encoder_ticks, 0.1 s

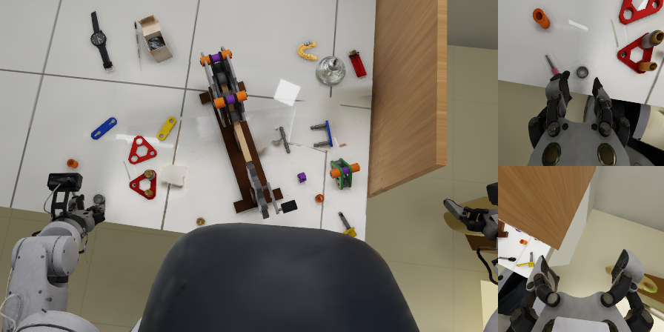R joints -105 -65 137 -114 -33 -45 65, 354 -447 206, 75 30 -58, 38 -93 1, 121. L joints 126 -70 -112 -120 59 -1 -51, 243 421 44, 50 7 -86, 14 -99 0, 40. Camera 177 14 1030, 21 2 -98, 11 -99 0
858,1314,3606,752,1668,1530,2782,121,3485,1248,774,680,2719,2037,1472,40

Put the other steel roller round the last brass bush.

858,1314,3606,752,1668,1530,2782,121,3460,1252,792,710,2727,2038,1479,41
